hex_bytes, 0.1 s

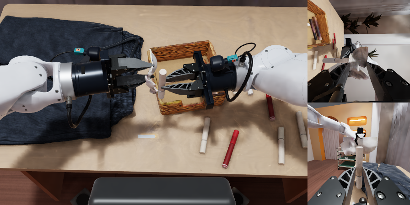R 19 633 397, -99 -1 -13, -13 -1 99, 14. L -15 582 389, 99 5 14, 5 -100 1, 38. Camera 851, -1 88 48, 100 1 0

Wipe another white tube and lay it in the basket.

800800800800800800FFF80480B802815802800FFF
